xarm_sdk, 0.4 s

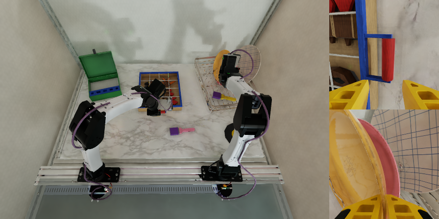R 535 -412 190, 69 -54 -48, -49 -84 24, 4. L 328 18 98, 26 -25 -93, -96 -3 -26, 34. Camera -116 -2 854, 51 -2 -86, -1 -100 2
right.set_servo_cartesian([535.4, -411.8, 190.1, 153.8, -57.5, -8.0])
right.set_gripper_position(34)
left.set_servo_cartesian([327.8, 18.4, 98.5, -164.2, -14.3, -92.0])
left.set_gripper_position(311)

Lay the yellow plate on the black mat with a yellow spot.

right.set_servo_cartesian([535.1, -433.5, 273.5, 152.6, -57.2, -7.9])
right.set_gripper_position(4)
left.set_servo_cartesian([327.7, 18.7, 98.2, -164.2, -14.3, -92.1])
left.set_gripper_position(315)
